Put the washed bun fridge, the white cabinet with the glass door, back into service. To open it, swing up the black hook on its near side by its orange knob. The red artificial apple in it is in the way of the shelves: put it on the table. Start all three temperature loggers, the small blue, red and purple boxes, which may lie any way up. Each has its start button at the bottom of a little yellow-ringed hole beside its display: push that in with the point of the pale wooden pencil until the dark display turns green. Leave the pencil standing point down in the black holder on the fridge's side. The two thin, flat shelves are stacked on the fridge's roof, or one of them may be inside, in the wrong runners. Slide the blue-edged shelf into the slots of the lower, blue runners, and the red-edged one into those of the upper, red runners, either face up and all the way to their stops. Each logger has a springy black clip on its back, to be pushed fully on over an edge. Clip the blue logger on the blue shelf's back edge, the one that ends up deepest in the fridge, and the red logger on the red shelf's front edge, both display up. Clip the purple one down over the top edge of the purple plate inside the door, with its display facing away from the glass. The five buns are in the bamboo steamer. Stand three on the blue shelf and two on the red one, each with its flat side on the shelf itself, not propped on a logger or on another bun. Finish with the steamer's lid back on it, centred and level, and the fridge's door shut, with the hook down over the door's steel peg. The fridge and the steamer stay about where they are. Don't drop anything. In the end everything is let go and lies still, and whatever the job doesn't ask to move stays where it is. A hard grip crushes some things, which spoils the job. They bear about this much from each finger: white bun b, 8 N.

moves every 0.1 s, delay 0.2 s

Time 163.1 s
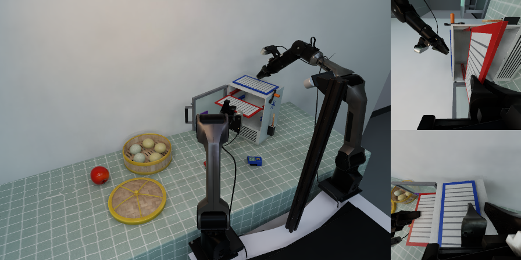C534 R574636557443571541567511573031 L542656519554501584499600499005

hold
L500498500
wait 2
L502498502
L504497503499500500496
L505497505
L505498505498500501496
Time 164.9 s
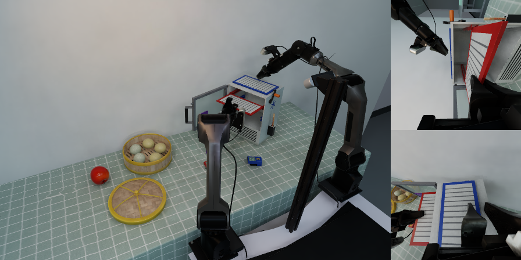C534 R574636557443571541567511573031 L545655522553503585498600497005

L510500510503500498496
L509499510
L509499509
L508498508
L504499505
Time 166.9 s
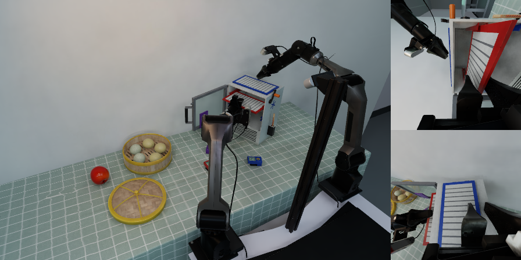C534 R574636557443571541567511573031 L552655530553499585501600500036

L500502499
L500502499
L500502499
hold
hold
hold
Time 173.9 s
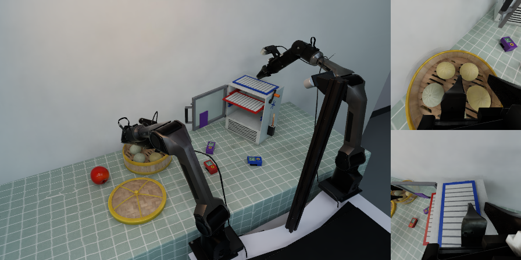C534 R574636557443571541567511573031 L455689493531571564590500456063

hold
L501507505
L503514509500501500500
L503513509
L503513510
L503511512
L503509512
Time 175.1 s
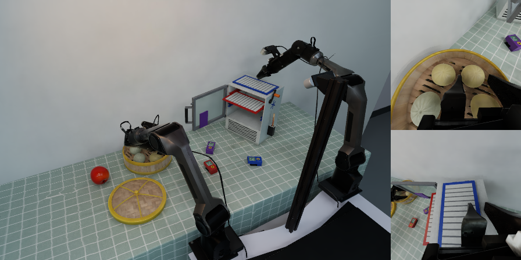C534 R574636557443571541567511573031 L457696498532571563590499455063

L501505507
L500504506
L500502505
L500501504
L500501504500499501490
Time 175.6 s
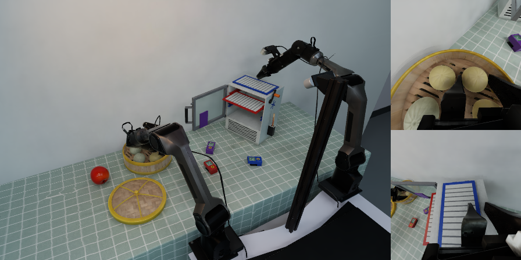C534 R574636557443571541567511573031 L458698500532571563590499455063

L499501503500499501490
L499501503500499501494
L500501502
hold
hold
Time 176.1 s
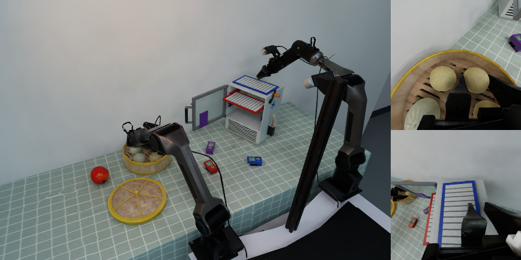C534 R574636557443571541567511573031 L458698500531571563590500456053

L500500500500500500494
L500500500500500500494
hold
hold
hold
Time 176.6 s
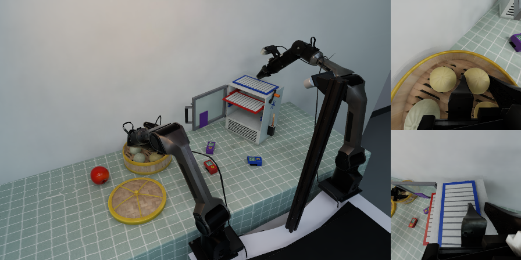C534 R574636557443571541567511573031 L458698501531571563590500456048

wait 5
L498484497
L496468495
L507455492498500500500
L519447490497501500500
L530457487495502499500
L540471485494502498500
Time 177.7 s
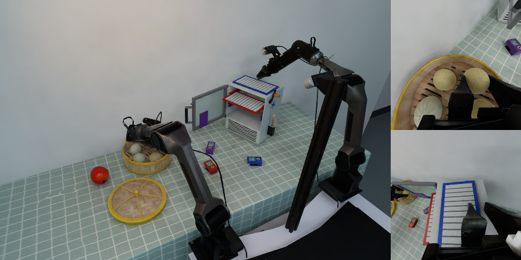C534 R574636557443571541567511573031 L458688500530572563590500457048

L546482484492502497500
L535490487493502497500
L532489488494501499500
L535487486493501499500
L539485484493500500500
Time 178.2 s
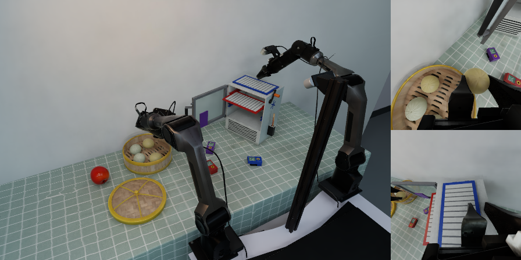C534 R574636557443571541567511573031 L472680497533575557590494456048

L530488488495500500500
L530488490495500501500
L532486491494499502500
L537484491494498503500
L528487493496499502500
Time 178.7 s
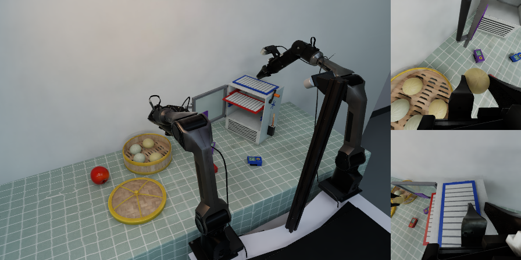C534 R574636557443571541567511573031 L487675493534580550589490456048

L526485500498498503500
L527483506498497504500
L531478510499496504500
L523480509500497504500
L519478515503496504500
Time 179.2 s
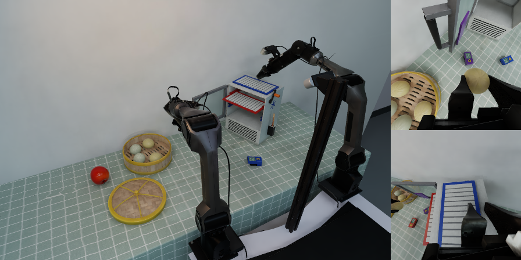C534 R574636557443571541567511573031 L501670493531584545590490458048

L518477521504496504500
L520474528506495504500
L515480522505497503500
L514484523505497502500
L516484527505497502500
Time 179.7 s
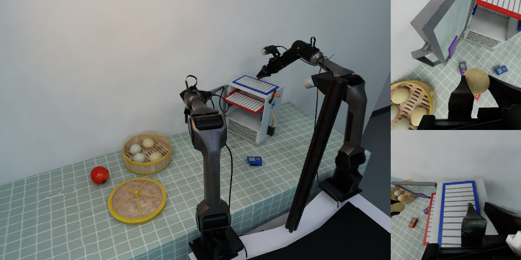C534 R574636557443571541567511573031 L511661501526583550592495461048

L519481532506496502500
L514484525505496502500
L514483525506496501500
L516482528507496500500
L520480533509497500500
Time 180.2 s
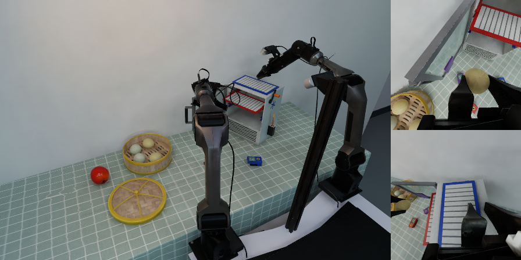C534 R574636557443571541567511573031 L518657511523581554593497464048

L515484525507497501500
L516484525507497500500
L518483527508497499500
L523481532509497499500
L517484524508497499500
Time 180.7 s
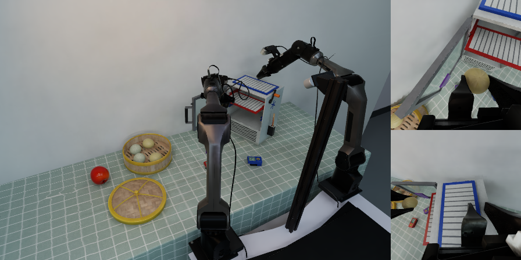C534 R574636557443571541567511573031 L527652522523576561594499466048

L523474522510497498500
L529463523512496497500
L524470522511497497500
L515483516508498498500
L504496511504498500500
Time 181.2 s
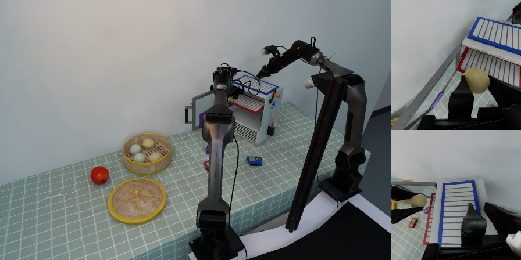C534 R574636557443571541567511573031 L539644532524567570595499469048

L500500511503498501500
L498498511503498501500
L500496509504498500500
L501495508504499500500
L500494507504499501500
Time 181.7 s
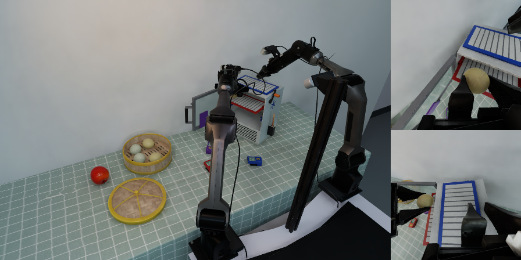C534 R574636557443571541567511573031 L541646536524567571595498470048

L499494505503499501500
L498492504503499501500
L497491503503499501500
L497491502503499501500
L497492501
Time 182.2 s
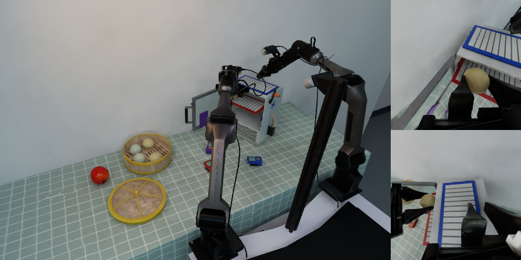C534 R574636557443571541567511573031 L542647537524566571595498470048

L498493501
L499493501
L499493501
L500494500
L500496500
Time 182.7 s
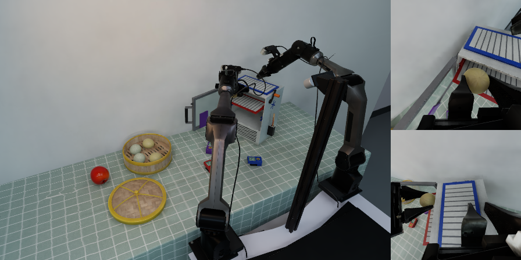C534 R574636557443571541567511573031 L541646537523566572595500470048

L500497500
hold
hold
hold
L501507503
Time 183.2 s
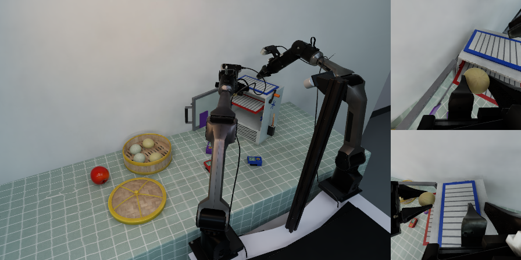C534 R574636557443571541567511573031 L541645538523564573596500470048

L502512506
L502512507
L502516508
L502516508
L502514508
L502513508501500500500
L502510506
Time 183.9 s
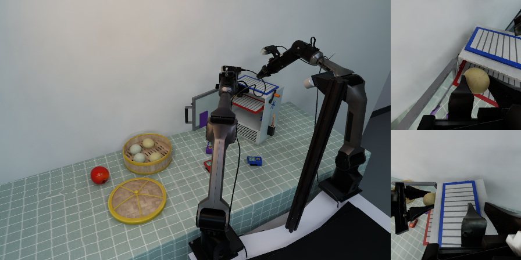C534 R574636557443571541567511573031 L542648540523564573596500471048

L501511504
L501514502
L500514502
L501510501
L501508501
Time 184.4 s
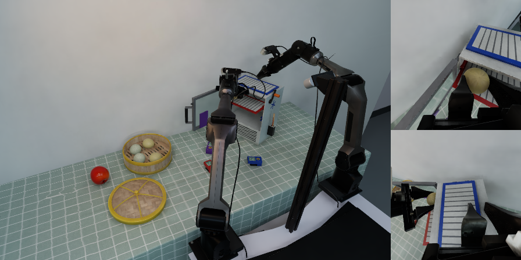C534 R574636557443571541567511573031 L542651541522563574596500471048

L501508501
L501507500
L501506500
L501507500
L501505500499501500514
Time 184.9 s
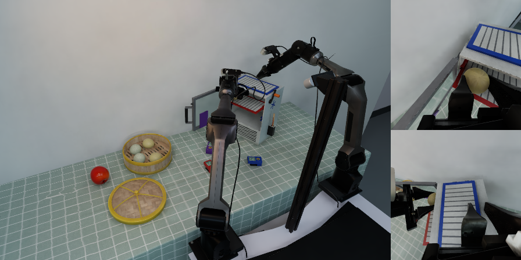C534 R574636557443571541567511573031 L542652541522563574596500471048

L501504500499501500515
L500503500499500499508
L500503500
L499503501
L499503501
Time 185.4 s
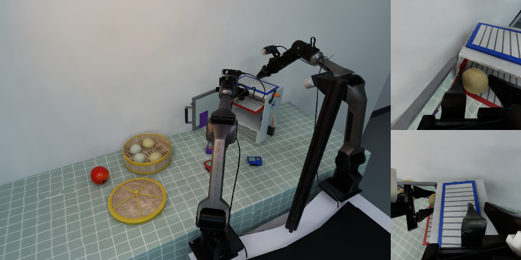C534 R574636557443571541567511573031 L543652541523563574596500470062

L499502500
hold
hold
hold
L495492491
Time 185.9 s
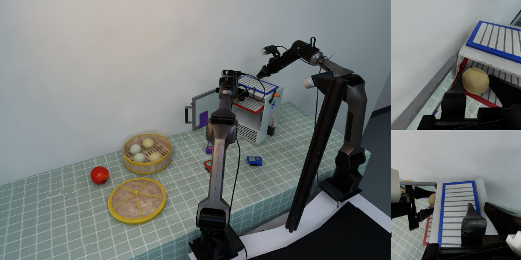C534 R574636557443571541567511573031 L543653541523564574596500470062

L491484482
L487481472498498500500
L483479468498496499500
L477492468494490498500
L472505468490485497500
L478509478492488498500
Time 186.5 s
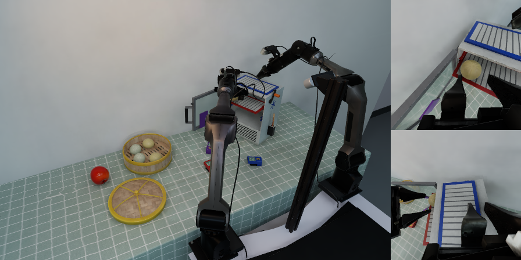C534 R574636557443571541567511573031 L539647531522566571596496474062

L475514478490487498500
L472516475489485498500
L477513478491487499500
L474514478491485499500
L470516476490483499500
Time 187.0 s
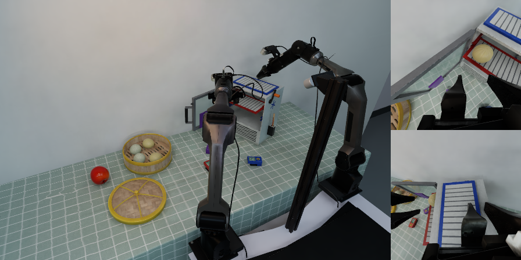C534 R574636557443571541567511573031 L529652522511575566599490494062

L475513480492486499500
L471514478492485500500
L469515477492483500500
L474512481493486500500
L471514480493484500500
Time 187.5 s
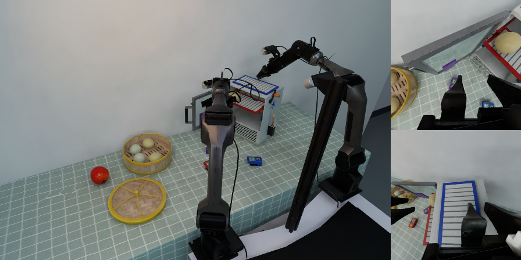C534 R574636557443571541567511573031 L520657514500581559598488515062

L468515478492482500500
L474512481494485500500
L471513481494484501500
L467514479494482501500
L474511483495485501500
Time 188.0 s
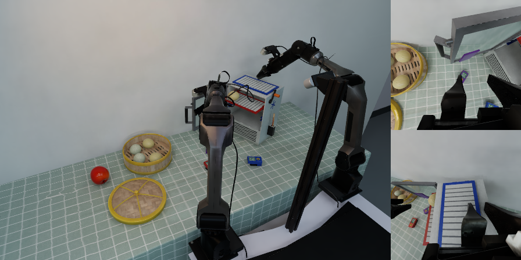C534 R574636557443571541567511573031 L510662508490585551592489537062

L469512482495483502500
L466513480494481502500
L473511483495485502500
L469512482495483502500
L465514482495481503500
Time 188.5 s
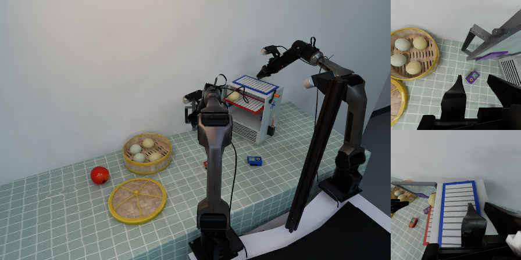C534 R574636557443571541567511573031 L499667502478588542581492558062

L459517480495477503500
L456520479495475504500
L455521478495475504500
L455521479495475505500
L455520479495475505500
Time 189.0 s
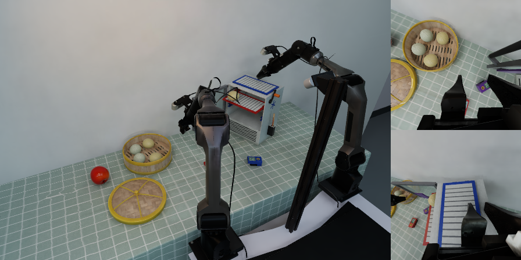C534 R574636557443571541567511573031 L485671497465588532561495579062

L454520479496475506500
L468514485497483505500
L468512486498483505500
L464512485498481506500
L472510487498485505500
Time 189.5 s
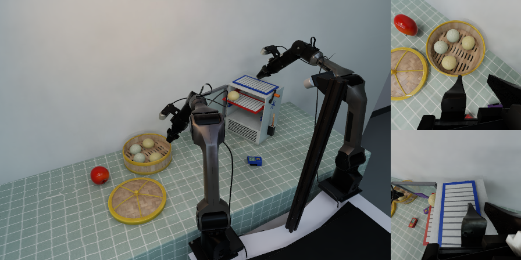C534 R574636557443571541567511573031 L470677491454587518536499593062

L467510486498483506500
L464511485499481506500
L470509487499485506500
L469510485498484506500
L469509486498485506500
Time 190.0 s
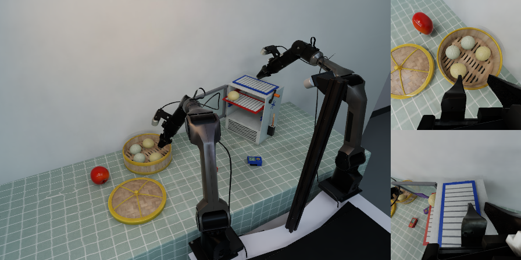C534 R574636557443571541567511573031 L458682487446584507513500599062

L469509486499485506500
L478506488498489505500
L481505489498491505500
L483504490498492505500
L483504490499492505500
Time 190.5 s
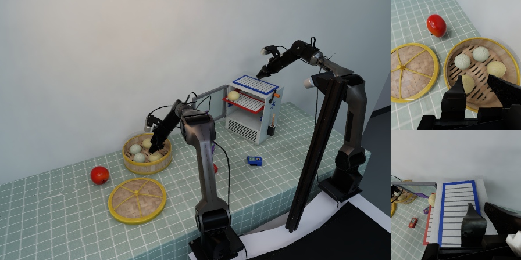C534 R574636557443571541567511573031 L449685484442581498496500600062

L484504490498493504500
L486503491498493504500
L487502491498494504500
L488502491498494504500
L488502491498495504500
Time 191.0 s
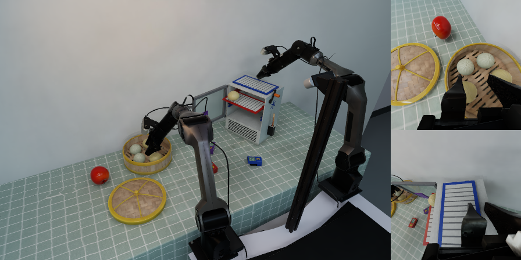C534 R574636557443571541567511573031 L445687483439579494488498599062

L489502491497495503500
L492501493497497503500
L494500493497498502500
L496500494497498502500
L496499494497498502500
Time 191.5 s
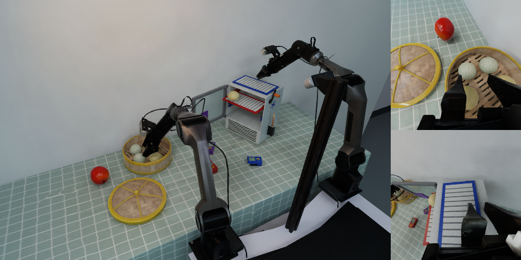C534 R574636557443571541567511573031 L442688482438578492484498599062

L496499494498498502500
L497499494498499502500
L497500495
L498501495
L500501496
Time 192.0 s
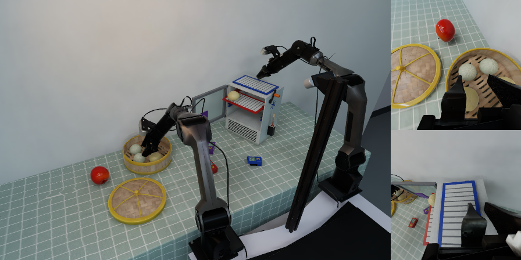C534 R574636557443571541567511573031 L442688482437577491484498599062

L500501497
hold
hold
hold
hold
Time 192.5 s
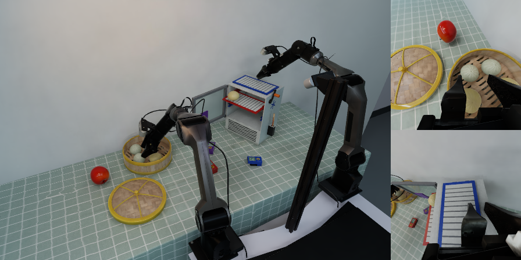C534 R574636557443571541567511573031 L441688480437577490483500599062

hold
L497507500501500496500
L495514498502500491500
L496513499502500492500
L495515502502501494500
L495516504501502496500
L496516505501503497500
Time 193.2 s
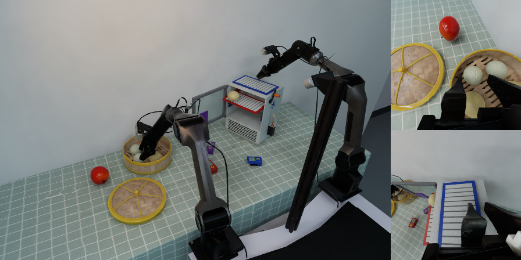C534 R574636557443571541567511573031 L439691478442581489480500598062

L496515505501502498500
L496513504
L496512503
L496512503
L496511504
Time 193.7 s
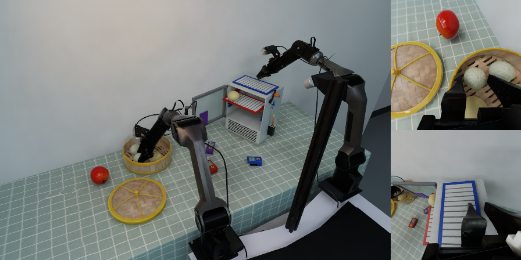C534 R574636557443571541567511573031 L437695478443582489481500598062

L497510504
L498509504
L499506504
L499505504
L499504504501502499494
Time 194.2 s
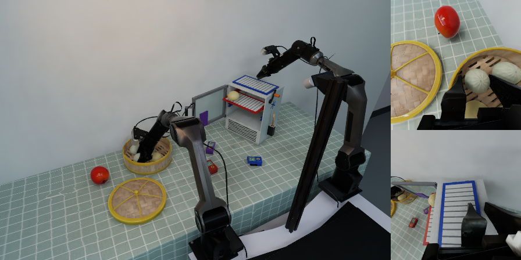C534 R574636557443571541567511573031 L436697478444582489482500598062

L500504504501502499494
L500504503
L501504502
L501503501
L501502501
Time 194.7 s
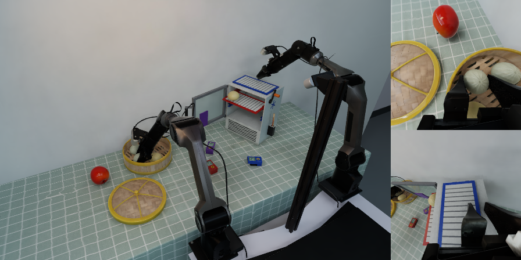C534 R574636557443571541567511573031 L435698479444582491482499598057

L500501500500500500494
L500500500500500500494
hold
hold
hold
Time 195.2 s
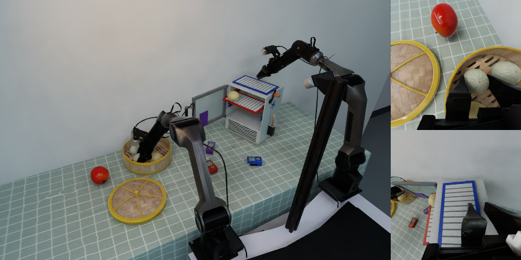C534 R574636557443571541567511573031 L435698479444582491483499599053

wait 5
L503484501
L506468502
L512454503500503499500
L517443505501505499500
L527449510501511499500
L535459513500516498500
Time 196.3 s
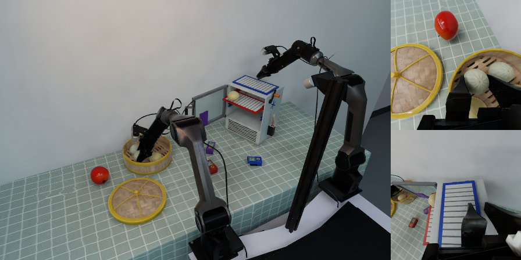C534 R574636557443571541567511573031 L437689479445583491485501599053

L532472512500515497500
L534477511499516497500
L536478510499518496500
L531480508499515497500
L533478510500517498500
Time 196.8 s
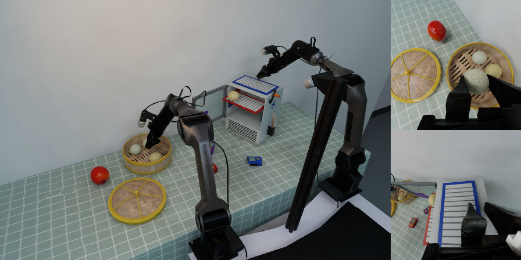C534 R574636557443571541567511573031 L450678484448586502507501600053

L535478511500518498500
L530481509500515498500
L533480510500517498500
L536479511501519498500
L530482509501516499500
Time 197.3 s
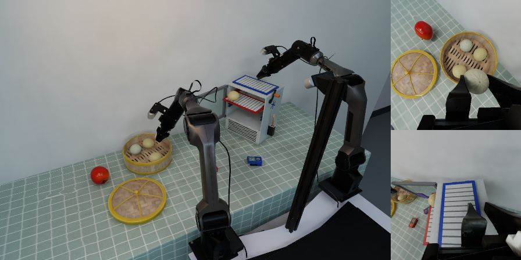C534 R574636557443571541567511573031 L462672488453588512528502596053

L533481511501517498500
L535480513502519498500
L530482512502516499500
L533479514503517499500
L535477516504519499500
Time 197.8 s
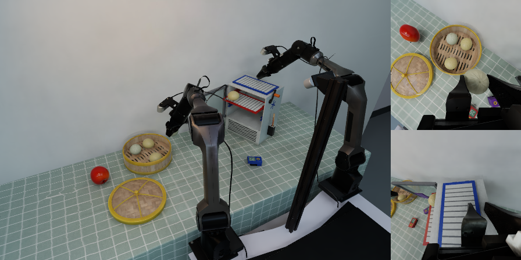C534 R574636557443571541567511573031 L475668491461590520551503586053

L529479514504516499500
L533477515505517499500
L536476517505519500500
L531478515505516500500
L534477516506517500500
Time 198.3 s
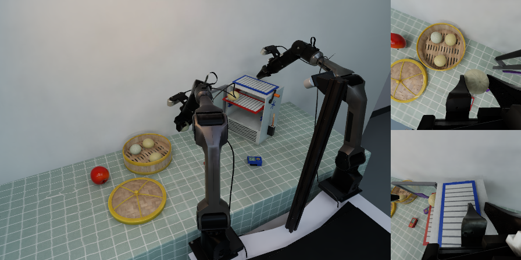C534 R574636557443571541567511573031 L486664496468590528568501573053

L536476517506519499500
L531477515506516499500
L535476516507518499500
L538476517507519500500
L533478515507516500500
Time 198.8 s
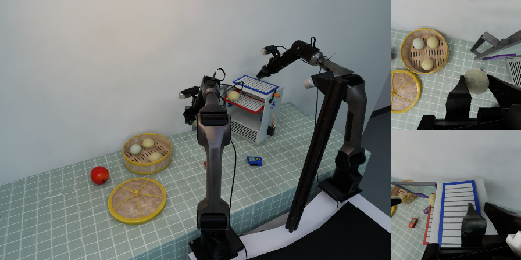C534 R574636557443571541567511573031 L498660500477590536583499556053

L536477515507517500500
L538478516507518500500
L534479515506516500500
L537481516506517500500
L540483516506519500500
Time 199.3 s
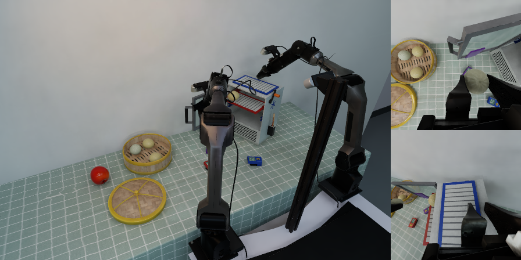C534 R574636557443571541567511573031 L511655505486588545594497535053

L536486513505516500500
L539485514506517499500
L542483515507518499500
L537484514507516500500
L540483513508517500500
